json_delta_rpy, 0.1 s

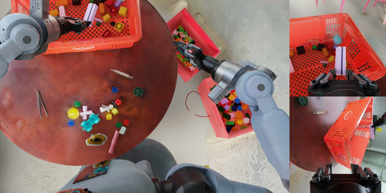R 415 -340 770, 76 43 -48, 34 37 86, 45. L 586 -64 784, 40 -46 -79, -57 -80 17, 25. Camera 141 -142 1561, 17 -5 -98, -28 -96 0

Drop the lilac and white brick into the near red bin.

{"right": {"position": {"x": 10.3, "y": 22.8, "z": 14.0}, "rotation": {"roll": 0.7, "pitch": -2.4, "yaw": 1.8}}, "left": {"position": {"x": -17.4, "y": -8.3, "z": 8.6}, "rotation": {"roll": -1.0, "pitch": -0.8, "yaw": -2.8}, "grip": 0.00}}
